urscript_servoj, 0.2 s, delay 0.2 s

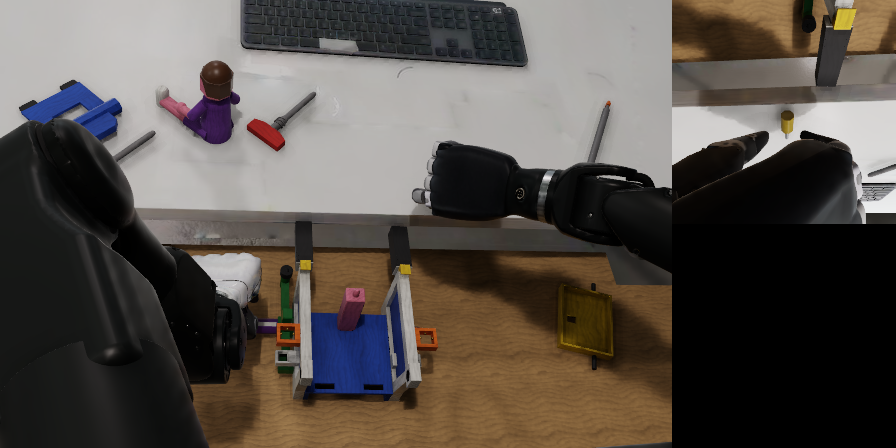R joints -58 -31 68 25 -74 -17 -3, 545 -43 32, 50 0 -86, -1 100 0, 28, tips -22 91 167, -23 139 175, -27 102 120, -46 104 116, -64 103 111. L joints -76 29 -137 -1 -66 22 61, 428 170 -63, 7 -30 -95, 100 7 5, 20, tips -5 94 164, -5 136 174, 7 99 121, 26 105 118, 44 109 116. Camera 8 192 713, 57 -13 -81, -2 -99 14
servoj([-1.0114, -0.5438, 1.1886, 0.4287, -1.2858, -0.2892, -0.0574]) # right
rq_move(179) # right
set_thumb([-0.022, 0.091, 0.167]) # right
set_index([-0.023, 0.139, 0.175]) # right
set_middle([-0.027, 0.102, 0.120]) # right
set_ring([-0.046, 0.104, 0.116]) # right
set_little([-0.064, 0.103, 0.111]) # right
servoj([-1.3230, 0.5017, -2.3904, -0.0198, -1.1581, 0.3779, 1.0683]) # left
rq_move(200) # left
set_thumb([-0.005, 0.094, 0.164]) # left
set_index([-0.005, 0.136, 0.174]) # left
set_middle([0.007, 0.099, 0.121]) # left
set_ring([0.026, 0.105, 0.118]) # left
set_little([0.044, 0.109, 0.116]) # left

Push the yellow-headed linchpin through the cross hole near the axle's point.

servoj([-1.0529, -0.5014, 1.3251, 0.5509, -1.2336, -0.2200, -0.1595]) # right
rq_move(161) # right
servoj([-1.3301, 0.5005, -2.3898, -0.0194, -1.1609, 0.3793, 1.0593]) # left
rq_move(185) # left
set_thumb([-0.005, 0.094, 0.163]) # left
set_middle([0.007, 0.099, 0.122]) # left
